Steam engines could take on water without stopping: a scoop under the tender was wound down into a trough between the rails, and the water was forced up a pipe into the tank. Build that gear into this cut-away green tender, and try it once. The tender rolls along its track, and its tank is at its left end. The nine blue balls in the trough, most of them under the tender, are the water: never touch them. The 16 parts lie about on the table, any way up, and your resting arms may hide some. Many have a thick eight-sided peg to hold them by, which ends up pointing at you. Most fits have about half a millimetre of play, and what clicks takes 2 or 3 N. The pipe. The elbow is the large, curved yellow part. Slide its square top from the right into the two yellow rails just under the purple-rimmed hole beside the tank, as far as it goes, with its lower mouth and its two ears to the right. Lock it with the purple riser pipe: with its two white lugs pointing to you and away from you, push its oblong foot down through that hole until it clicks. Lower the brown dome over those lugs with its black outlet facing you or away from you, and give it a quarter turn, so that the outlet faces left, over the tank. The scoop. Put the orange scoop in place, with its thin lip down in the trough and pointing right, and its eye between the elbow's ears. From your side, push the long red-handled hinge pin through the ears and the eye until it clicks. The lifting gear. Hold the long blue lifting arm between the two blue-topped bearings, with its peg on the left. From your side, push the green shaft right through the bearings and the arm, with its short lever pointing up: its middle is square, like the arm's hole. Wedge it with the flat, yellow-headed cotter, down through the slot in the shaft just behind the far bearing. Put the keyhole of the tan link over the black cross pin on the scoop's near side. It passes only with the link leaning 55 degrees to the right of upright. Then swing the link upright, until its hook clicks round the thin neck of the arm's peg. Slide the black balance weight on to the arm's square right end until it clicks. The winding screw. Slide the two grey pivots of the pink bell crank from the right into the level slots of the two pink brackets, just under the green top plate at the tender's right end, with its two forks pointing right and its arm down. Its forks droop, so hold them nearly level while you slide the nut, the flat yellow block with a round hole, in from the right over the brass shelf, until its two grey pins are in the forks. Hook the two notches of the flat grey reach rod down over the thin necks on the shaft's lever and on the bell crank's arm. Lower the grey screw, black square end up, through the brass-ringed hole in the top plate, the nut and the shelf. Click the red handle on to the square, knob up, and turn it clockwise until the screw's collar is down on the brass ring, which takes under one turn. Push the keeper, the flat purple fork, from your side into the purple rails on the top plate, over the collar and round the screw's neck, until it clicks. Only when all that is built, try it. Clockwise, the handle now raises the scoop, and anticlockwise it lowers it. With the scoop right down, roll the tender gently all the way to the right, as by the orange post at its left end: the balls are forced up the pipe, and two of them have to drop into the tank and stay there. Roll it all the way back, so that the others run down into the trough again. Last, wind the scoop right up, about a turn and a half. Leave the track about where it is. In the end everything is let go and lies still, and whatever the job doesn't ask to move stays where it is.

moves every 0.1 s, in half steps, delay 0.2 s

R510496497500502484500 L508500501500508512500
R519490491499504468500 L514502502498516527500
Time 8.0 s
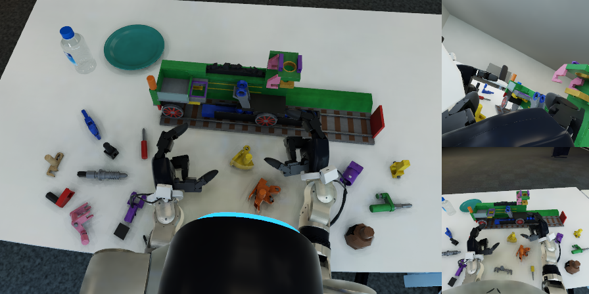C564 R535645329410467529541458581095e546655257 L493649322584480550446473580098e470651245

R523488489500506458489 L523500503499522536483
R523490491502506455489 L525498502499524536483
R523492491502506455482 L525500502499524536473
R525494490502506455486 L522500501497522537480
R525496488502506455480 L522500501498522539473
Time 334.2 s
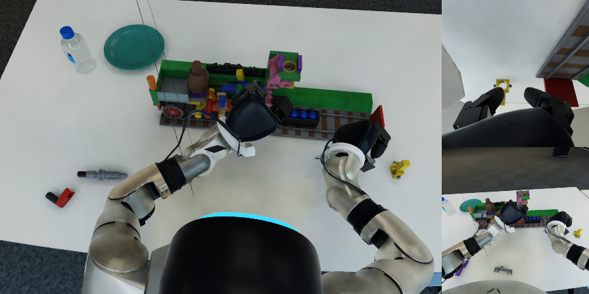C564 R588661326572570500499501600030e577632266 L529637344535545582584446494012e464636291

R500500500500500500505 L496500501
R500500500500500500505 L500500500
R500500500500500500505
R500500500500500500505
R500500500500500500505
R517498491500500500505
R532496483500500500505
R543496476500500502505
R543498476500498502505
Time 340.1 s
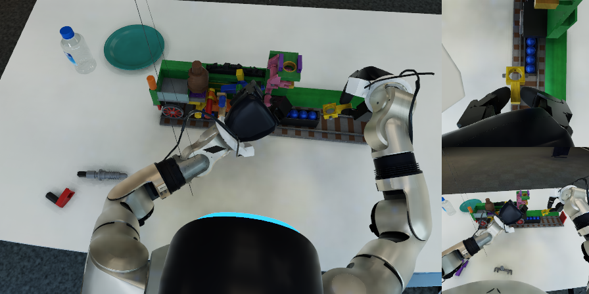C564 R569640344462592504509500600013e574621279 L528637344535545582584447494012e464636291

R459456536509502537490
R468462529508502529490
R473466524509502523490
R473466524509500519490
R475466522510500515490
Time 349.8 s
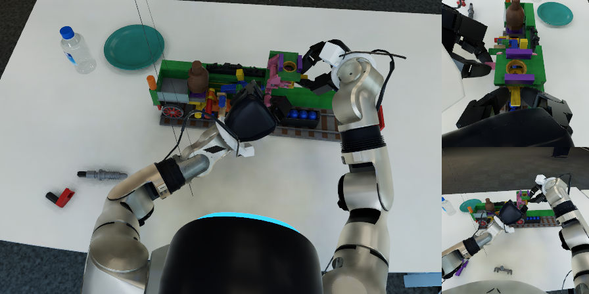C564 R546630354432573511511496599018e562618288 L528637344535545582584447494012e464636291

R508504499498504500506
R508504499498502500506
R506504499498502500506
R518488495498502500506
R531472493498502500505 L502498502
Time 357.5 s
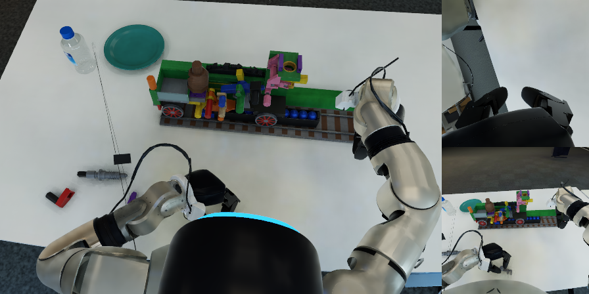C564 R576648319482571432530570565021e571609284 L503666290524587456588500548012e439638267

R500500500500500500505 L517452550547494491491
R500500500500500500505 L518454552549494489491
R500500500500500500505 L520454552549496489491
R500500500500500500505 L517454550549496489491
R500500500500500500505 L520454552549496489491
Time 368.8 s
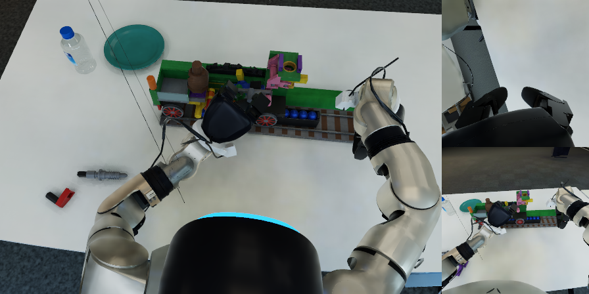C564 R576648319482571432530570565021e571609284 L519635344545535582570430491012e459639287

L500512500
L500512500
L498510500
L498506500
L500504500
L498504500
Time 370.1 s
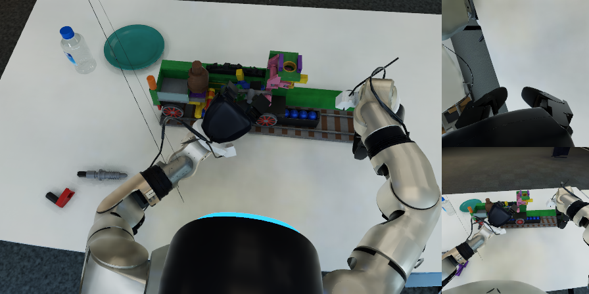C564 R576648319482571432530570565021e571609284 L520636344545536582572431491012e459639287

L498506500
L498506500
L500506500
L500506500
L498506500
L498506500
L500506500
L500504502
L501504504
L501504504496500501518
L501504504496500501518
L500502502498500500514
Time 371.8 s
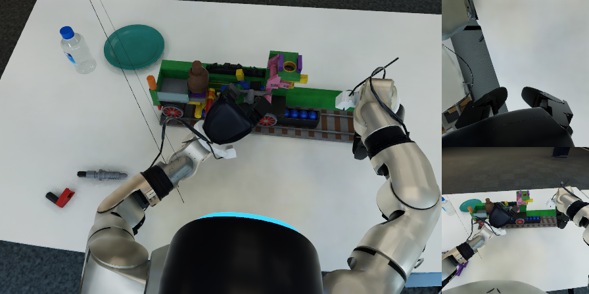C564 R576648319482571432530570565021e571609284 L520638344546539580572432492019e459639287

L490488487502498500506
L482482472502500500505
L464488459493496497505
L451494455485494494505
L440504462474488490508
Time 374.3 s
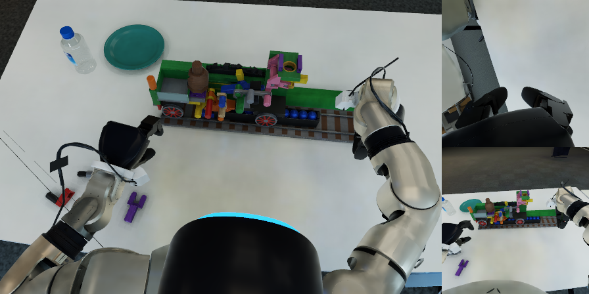C564 R576648319482571432530570565021e571609284 L467650327532582547539443572032e430628255

L444514488477488493505
L433520485473486492505
L443516486477488495500
L442514488477486493500
L431520484471484492500
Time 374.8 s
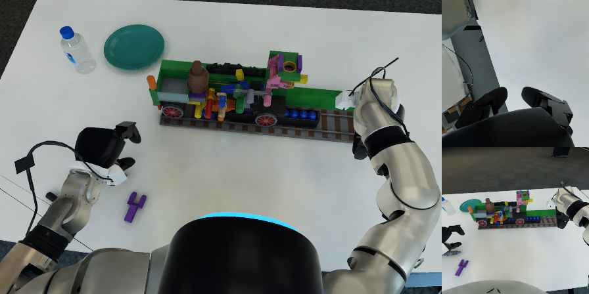C564 R576648319482571432530570565021e571609284 L454654324533588533527458586032e428624252

L441518486477486495500
L439516487477486495500
L433518484473484494500
L439516485477486495500
L445514486479488495500
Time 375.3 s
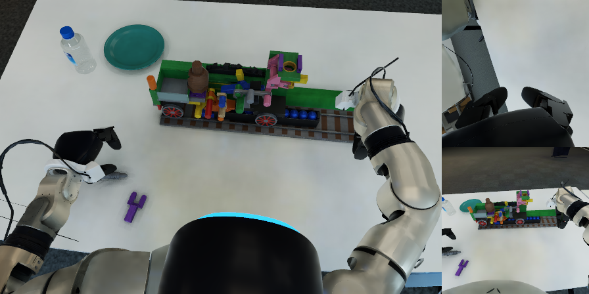C564 R576648319482571432530570565021e571609284 L443658321536591519516474595032e427621251

L447514485479490495500
L446514488479488495500
L454510489481490497500
L468506490488494500500
L472508490490494501500
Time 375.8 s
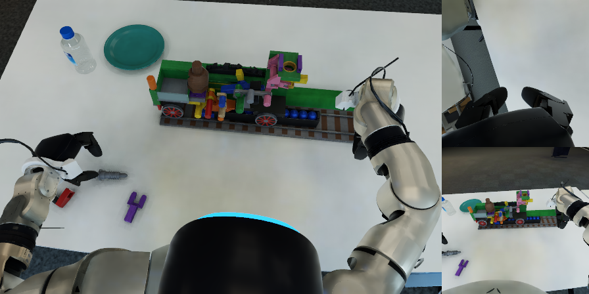C564 R576648319482571432530570565021e571609284 L433660319540591509507488599032e427619252

L474508490490494501500
L472508490490494501500
L475506492490496501500
L475506492490496499500
L474506490490496499500
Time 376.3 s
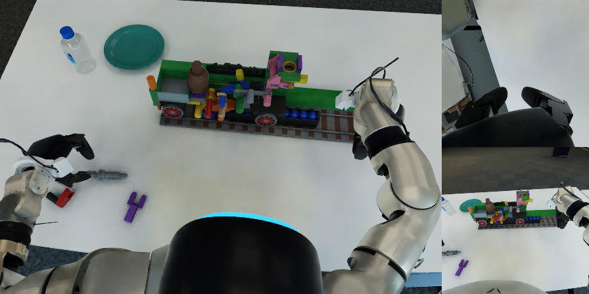C564 R576648319482571432530570565021e571609284 L429662318541591505503494600032e427619253

L474506490492496501500
L480504491494498503500
L485502492
L489502494
L489502496
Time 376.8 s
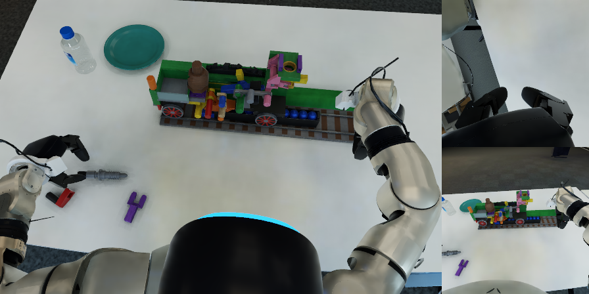C564 R576648319482571432530570565021e571609284 L427662318542591502502497600032e427619254

L489502496
L489502494
L493502493
L495500497
hold
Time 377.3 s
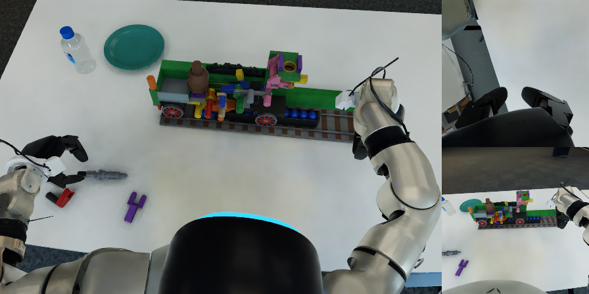C564 R576648319482571432530570565021e571609284 L426663317541591501502499600032e427619254

hold
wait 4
L506514499
L510524499
L512532498500498500500
L510530497
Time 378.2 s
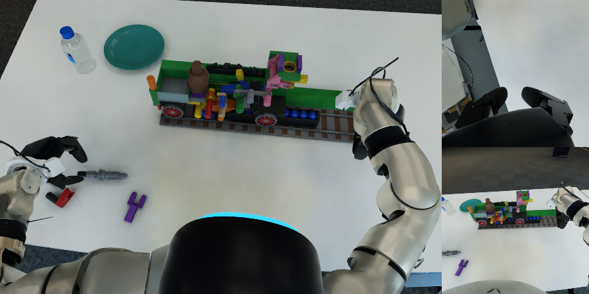C564 R576648319482571432530570565021e571609284 L427664317542591502501497600032e427619254

L508526497
L510522497
L510522497
L508522497
L510522499
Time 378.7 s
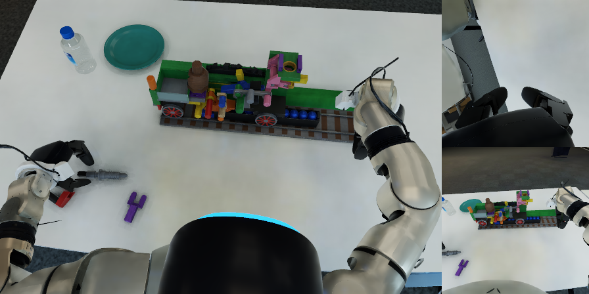C564 R576648319482571432530570565021e571609284 L428668317542591502500498600032e428622254

L506516497498500500465
L505510495498502500465
L504508497498500500478
L504508497498500500488
L502506498498500500488
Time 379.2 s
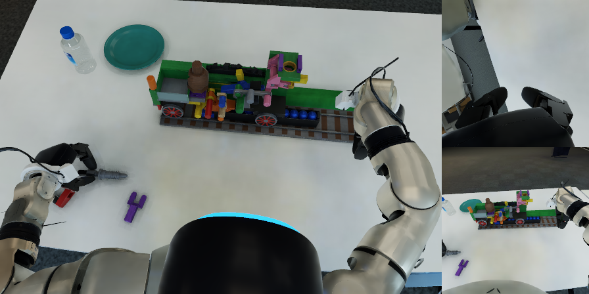C564 R576648319482571432530570565021e571609284 L429670317542591502500497600015e428623255

L501506496498502500488
L501506496
L501506496
L501506496
L501506496
L502504498
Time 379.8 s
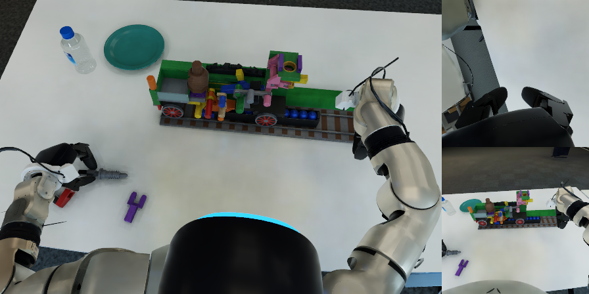C564 R576648319482571432530570565021e571609284 L429670317541591502501497600015e428623255

hold
hold
hold
hold
L502484498
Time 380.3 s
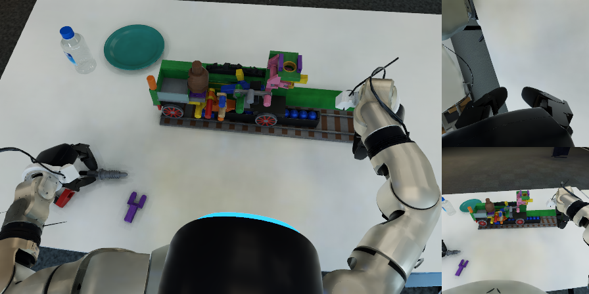C564 R576648319482571432530570565021e571609284 L429671317541591502501498600015e428623254

L504468497
L531458502502502500490
L559448514508506499490
L553458515508506499490
L556466512508506499490
L564470511506508499490
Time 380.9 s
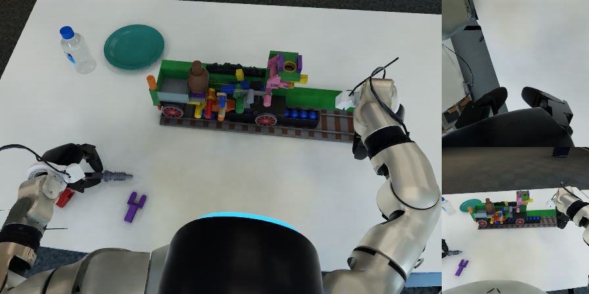C564 R576648319482571432530570565021e571609284 L436666315541591497504501600015e427621252

L578470509506510499490
L554478508506506501490
L555480506506508501490
L564478509507508503490
L580476509506512501490
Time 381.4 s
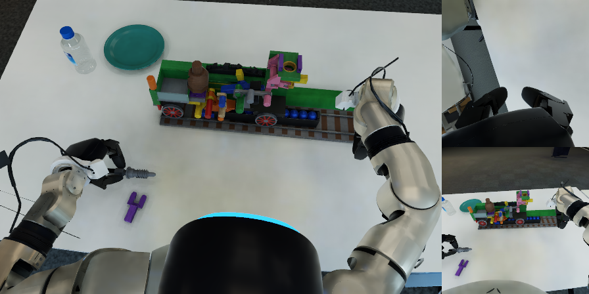C564 R576648319482571432530570565022e571609284 L449663315542591495509501600015e427621253

L557484504504508501490
L557488500504508501490
L567486502506508501490
L581482504506510501490
L557488500504508501490
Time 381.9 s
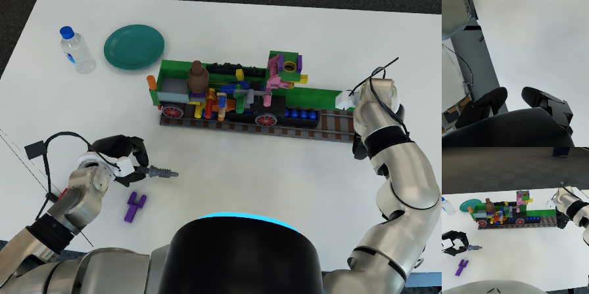C564 R576648319482571432530570565022e571609284 L464660316542590493516500599015e429624259

L554490498503508504490
L565490501504510501490
L581486502506512501490
L554492498504506501490
L554494498505506503490
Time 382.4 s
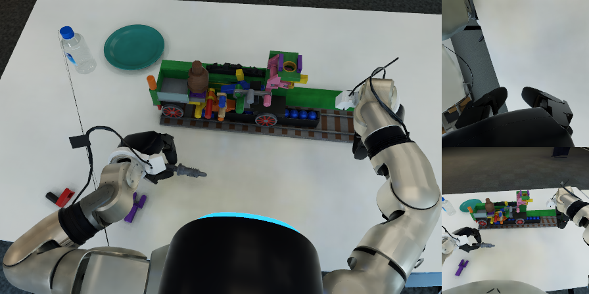C564 R576648319482571432530570565022e571609284 L480658316542590490524500597015e433629269

L565492501504508501490
L581490502506512501490
L553494500504508501490
L553498500504506501490
L563496505506506501490
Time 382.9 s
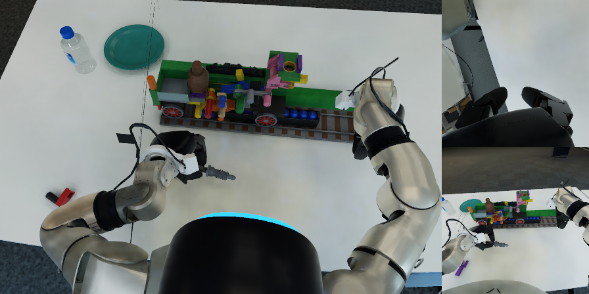C564 R576648319482571432530570565022e571609284 L495658315540591486531500595015e443633281

L580494507508510501490
L550496507506506501490
L551498507506506501490
L564494509508506499490
L584494508508510499490
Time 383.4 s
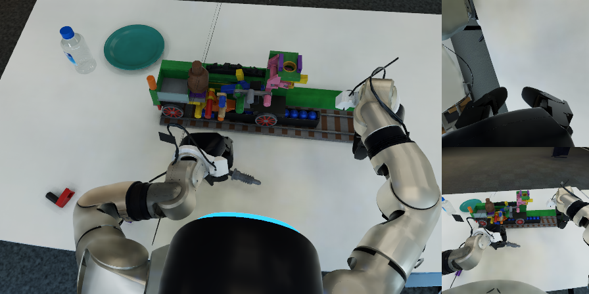C564 R576648319482571432530570565022e571609284 L507659314538591483536502593015e454635288

L552494511508506501490
L554496510510506501490
L566496511510508499490
L584496510510510497490
L558494512510508499490
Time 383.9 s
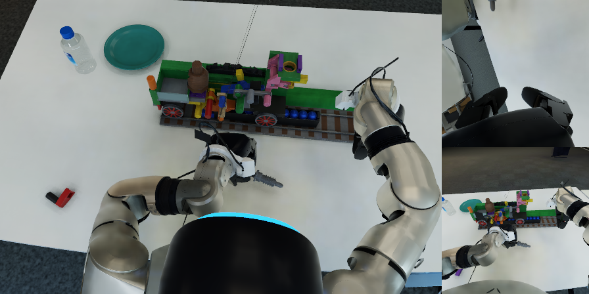C564 R576648319482571432530570565022e571609284 L522661314537591481542502591015e466636292

L558496510508508499490
L566496509508510499490
L574496505508510497490
L550494509508508497490
L540498508508506497490
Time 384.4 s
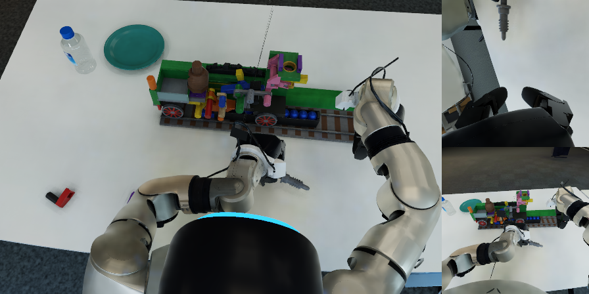C564 R576648319482571432530570565022e571609284 L536663314536591480548501588015e478636292

L539500506508506497490
L539502504508506497490
L533500505506506497490
L525492504507506495490
L516494502507504495490
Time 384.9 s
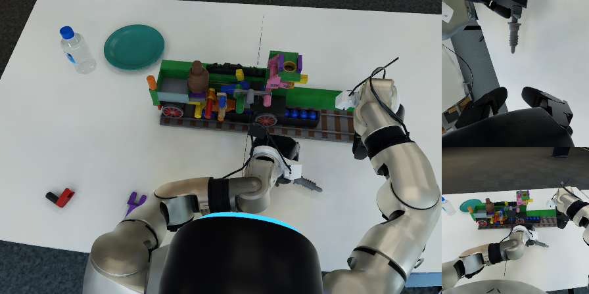C564 R576648319482571432530570565022e571609284 L542666315535592479549501587015e484636290

L514496502507504495490
L512500502506504497490
L514500500506504497490
Re500500500 L514496500505504495490e505502495
L514496498505504495490
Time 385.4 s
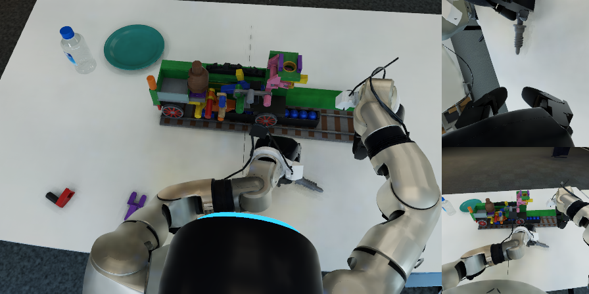C564 R576648319482571432530570565022e571609284 L543669316534592480550500587015e485637289

L514492502507504495490
L512488502510504497490
L512486502510504497490
L512484502508504497490
L512484502508504497490
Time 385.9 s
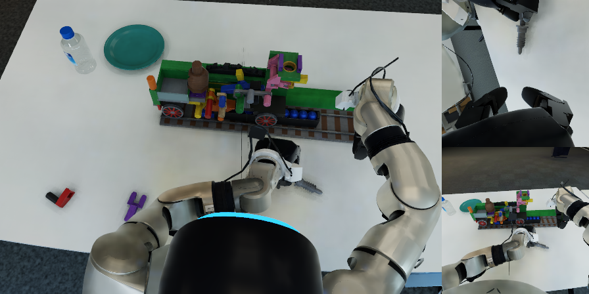C564 R576648319482571432530570565022e571609284 L543670315535591479550501587015e485637288

L512484500508504497490
L514484500507504495490
L512486500508504497490
L508488501506502497490
L506494499
hold
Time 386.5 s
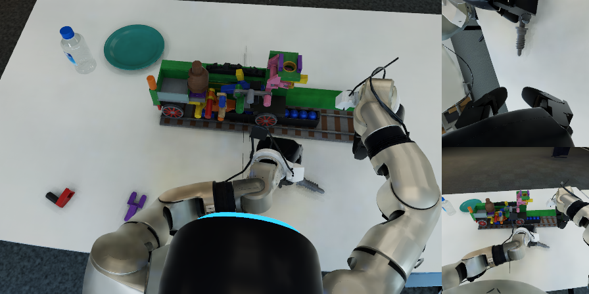C564 R576648319482571432530570565022e571609284 L544669315536591481551498586015e485637288

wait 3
L498504500
Re502500500 L498504502e499498504
L498508500500502502490
L498512498
L498512498499502504490
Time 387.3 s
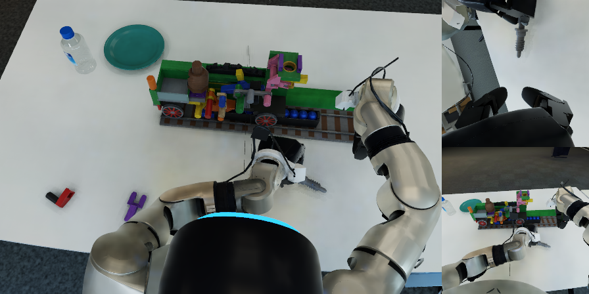C564 R576648319482571432530570565022e571609284 L545669316536592483551496586015e485637288

Re500500500 L498508500e500498502
L498510500
L500510498
L500512498498500502490
Re500500500 L499510496e500496502
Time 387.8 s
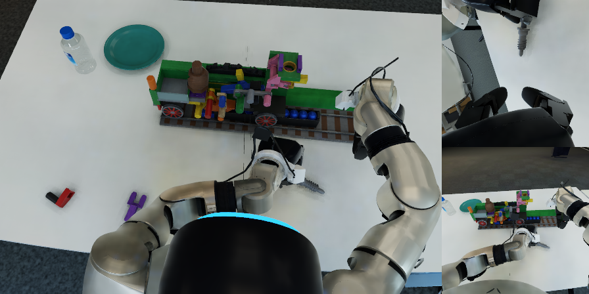C564 R576648319482571432530570565022e571609284 L544670316534592483552496585015e486637289

L499510496
L497510496
L495510497
L500500500500500500490
hold
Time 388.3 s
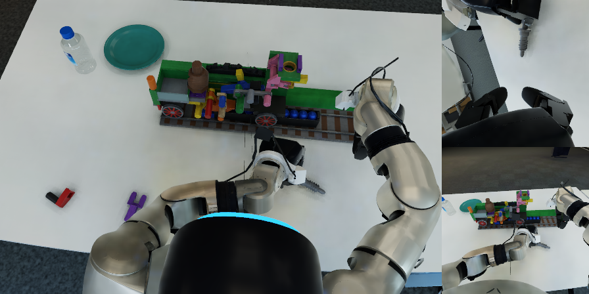C564 R576648319482571432530570565022e571609284 L545671316534593484552495585015e486636289

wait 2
L498504498
L497508496496500503490
L495512497494500503490
L493514497492500503490
L500500500500500500490
hold
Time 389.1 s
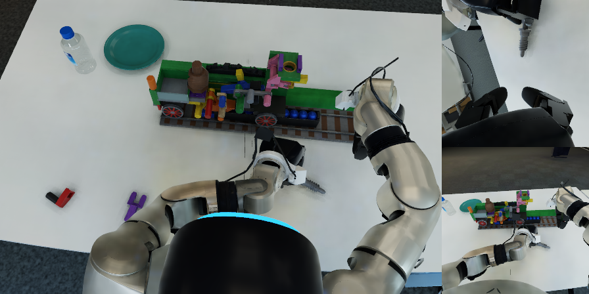C564 R576648319482571432530570565022e571609284 L545671316534593484553495585015e486636289

hold
hold
hold
L500504498
L498508498498500500490
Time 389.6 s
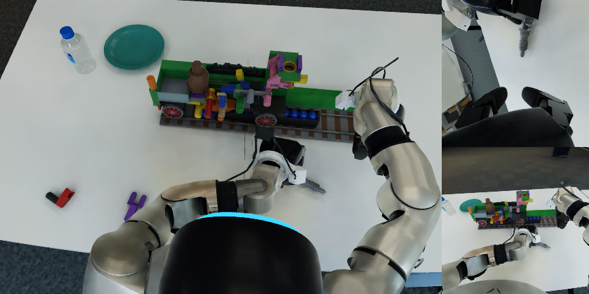C564 R576648319482571432530570565022e571609284 L545671316534593485552495585015e486636289

L498510498496500501490
L495512497
L493516497492500503490
L500500500500500500490
hold
hold
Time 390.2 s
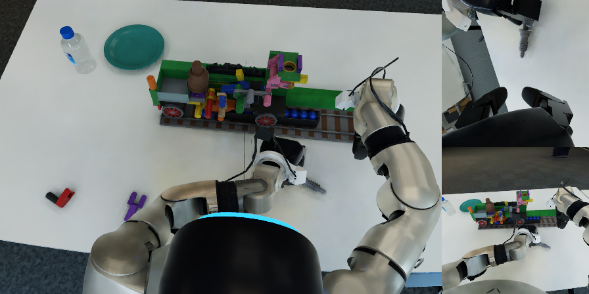C564 R576648319482571432530570565022e571609284 L546671316535592485553494584015e486636289

hold
hold
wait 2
L500500500500500500522
L500500500500500500522
L500500500500500500515
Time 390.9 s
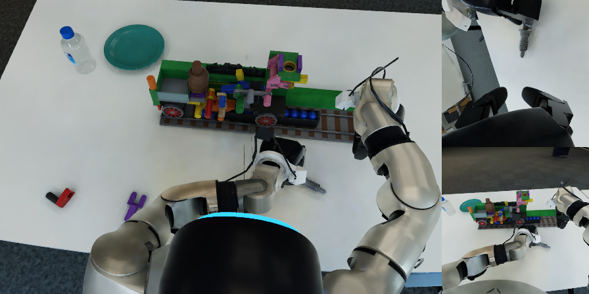C564 R576648319482571432530570565022e571609284 L545671316535593485553494585015e486636289

L500500500500500500511
L500500500500500500508
L500500500500500500507
L500500500500500500506
L500500500500500500505
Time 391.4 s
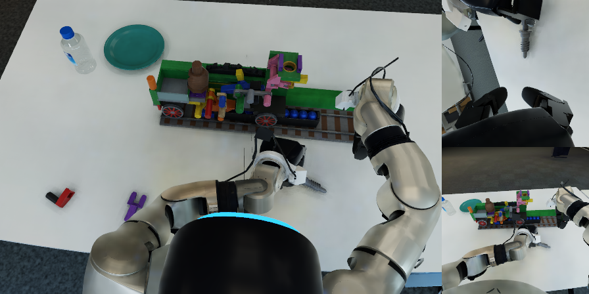C564 R576648319482571432530570565022e571609284 L545671316535593485553494585026e485636289

L490478503500500500505
L481456507500500500505
R487506494 L458452504502500500505
R474514488500498502500 L439462499504500501505
R470516486 L441472495504502501505
R463522485501500504508 L440482489505502503512
